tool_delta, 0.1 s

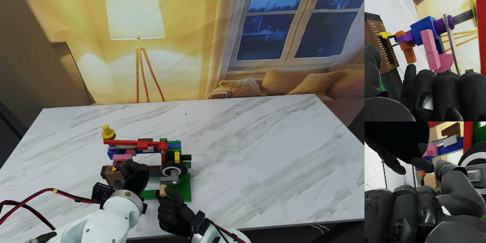R -66 545 272, -27 -46 85, 90 -44 4, 15, tips 22 -131 198, 27 -142 195, -1 -111 118, 8 -116 107, 22 -114 97. L -187 513 317, -68 55 49, 56 -4 83, 45, tips -23 128 201, -11 173 196, -10 125 107, -2 127 93, 8 125 80. Camera 704, -1 70 72, 100 2 0

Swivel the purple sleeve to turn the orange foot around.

R500500500500500500485t500500500i500499501 L497495502491487491499t500500500i500500500l500500500
